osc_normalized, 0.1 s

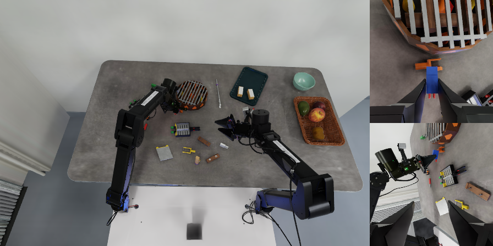R 313 -115 175, 39 82 -43, -17 -39 -90, 51. L 481 80 42, 24 -32 -92, -45 -87 19, 15. Camera -126 47 979, 49 -1 -87, 1 -100 2

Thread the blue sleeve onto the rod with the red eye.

[-0.002, 0.001, -0.007, -0.020, -0.030, 0.030, -0.14, -0.037, -0.043, 0.001, -0.029, 0.025, -0.044, 1.00]
